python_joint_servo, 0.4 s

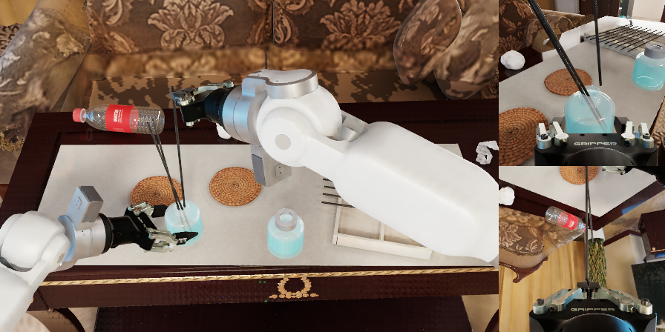R joints 41 66 -57 82 -63 30 -24, 693 131 330, 69 60 -40, -62 78 10, 2. L joints 6 -40 29 -77 -51 24 36, 673 143 34, 51 -70 -50, -81 -58 0, 68. Camera 8 -3 886, 69 2 -72, 1 -100 -2
right.servo_j([0.712, 1.150, -0.998, 1.424, -1.094, 0.531, -0.414])
right.gripper.move(0.002)
left.servo_j([0.101, -0.703, 0.498, -1.347, -0.898, 0.415, 0.625])
left.gripper.move(0.068)

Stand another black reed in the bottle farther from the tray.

right.servo_j([0.740, 1.163, -1.027, 1.415, -1.101, 0.521, -0.388])
right.gripper.move(0.000)
left.gripper.move(0.058)
